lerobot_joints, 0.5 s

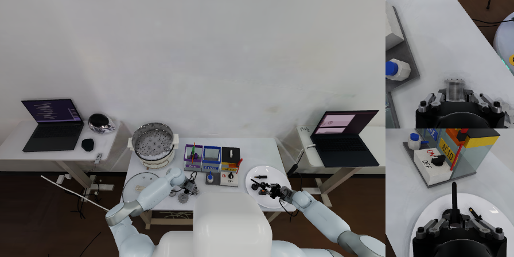R joints -52 3 -15 96 42 1 -20, 453 -403 119, 57 39 -72, 76 -59 29, 21. L joints 23 -57 31 -86 26 9 67, 457 37 26, 8 -36 -93, -83 49 -26, 35. Camera -68 36 1339, 64 1 -77, 1 -100 -1
{"right_j1.pos": -52.3, "right_j2.pos": 3.1, "right_j3.pos": -15.2, "right_j4.pos": 95.6, "right_j5.pos": 41.7, "right_j6.pos": 0.7, "right_j7.pos": -20.3, "right_grip.pos": 23, "left_j1.pos": 22.6, "left_j2.pos": -56.9, "left_j3.pos": 30.8, "left_j4.pos": -85.9, "left_j5.pos": 25.7, "left_j6.pos": 9.3, "left_j7.pos": 66.5, "left_grip.pos": 39}

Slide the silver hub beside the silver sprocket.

{"right_j1.pos": -50.2, "right_j2.pos": 14.7, "right_j3.pos": -11.3, "right_j4.pos": 70.2, "right_j5.pos": 36.6, "right_j6.pos": 6.5, "right_j7.pos": -28.6, "right_grip.pos": 0, "left_j1.pos": 22.6, "left_j2.pos": -56.9, "left_j3.pos": 30.8, "left_j4.pos": -85.8, "left_j5.pos": 25.7, "left_j6.pos": 9.2, "left_j7.pos": 66.6, "left_grip.pos": 40}
